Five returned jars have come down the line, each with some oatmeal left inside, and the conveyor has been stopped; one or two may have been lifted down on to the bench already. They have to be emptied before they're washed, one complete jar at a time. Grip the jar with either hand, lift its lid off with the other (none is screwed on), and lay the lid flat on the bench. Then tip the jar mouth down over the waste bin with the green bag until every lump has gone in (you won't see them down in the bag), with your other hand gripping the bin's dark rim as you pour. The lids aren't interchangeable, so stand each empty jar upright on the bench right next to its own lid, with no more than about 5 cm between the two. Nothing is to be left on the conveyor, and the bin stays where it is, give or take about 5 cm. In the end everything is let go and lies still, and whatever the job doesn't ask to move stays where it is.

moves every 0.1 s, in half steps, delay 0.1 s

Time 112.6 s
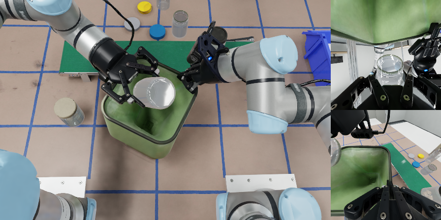C568 R515662347445579528545500589006 L499631316576514437564489576072

L438530620569496475490
L418538650587496470490
L395544676603498467490
L373546694615500468490
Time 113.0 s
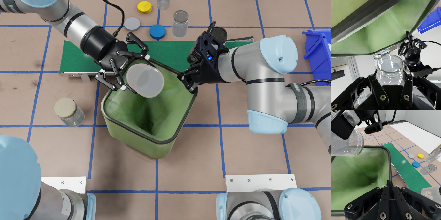C568 R515662347445579528545500589006 L493634329579522443561464571072

L353548705624504472490
L336546708627506478490
L371534659598506485490
L362532653594508490490
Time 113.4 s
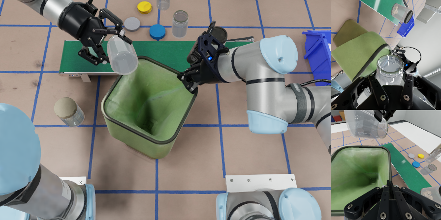C568 R515662347445579528545500589006 L477640353583537457554428543072

L359528643591510495490
L350528642590512499490
L350524632587512502490
L365520613574510505490
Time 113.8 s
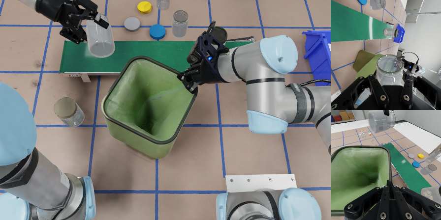C568 R515662347445579528545500589006 L460644370583548471553416510072

L395514585555508504490
L430508556537504503490
L458504532520502502490
L479502517512502501490
